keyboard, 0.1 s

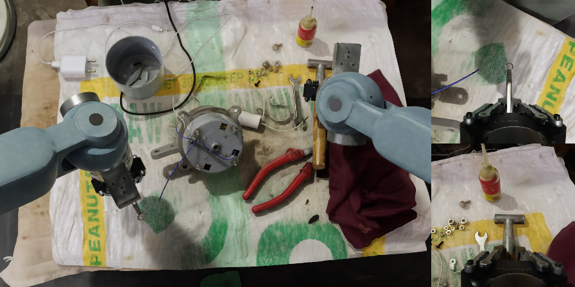R 210 1023 442, 4 89 46, 100 1 -9, 22. L -166 1030 235, 1 100 -3, -89 0 -46, 9. Camera 1045, 0 95 30, 100 0 0

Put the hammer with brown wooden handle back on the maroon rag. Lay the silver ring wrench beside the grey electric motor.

R> d1 f1 s1 z17 L> r1 z27
